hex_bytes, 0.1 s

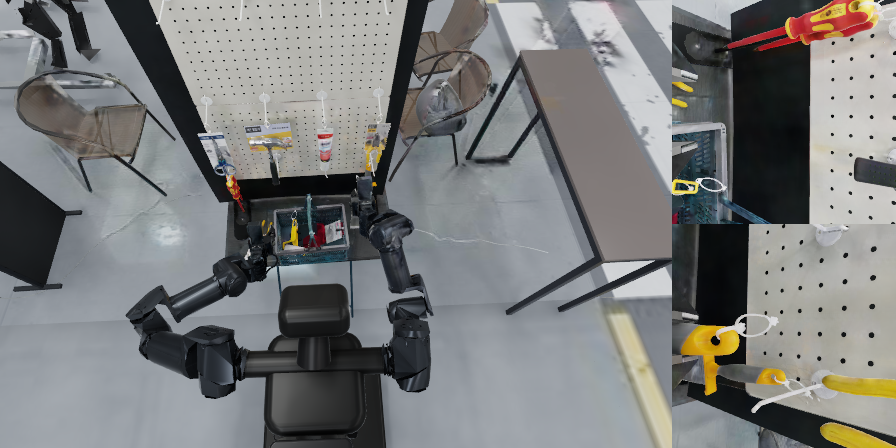R 100 1154 728, -6 53 85, 100 -2 8, 23. L -255 1235 616, -6 47 88, 100 0 7, 45. Camera 1505, 1 89 46, 100 -1 0

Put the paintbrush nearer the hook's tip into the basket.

7C66CE83E8027807FFFFF800800800800800800913
